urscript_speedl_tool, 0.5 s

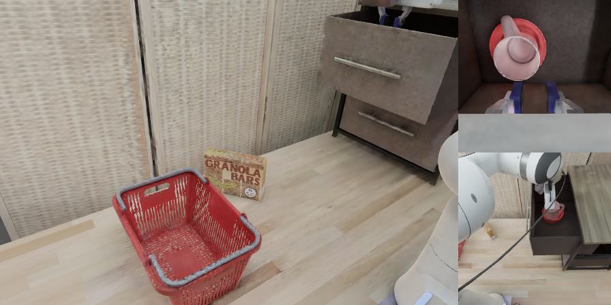R 420 118 857, 5 100 4, 55 1 -83, 26. Camera 544, 1 51 86, 100 -3 0

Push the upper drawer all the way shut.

speedl(in_tool([-0.132, -0.003, -0.113, 0.00, 0.45, -0.02]), a=5)
rq_move(148)
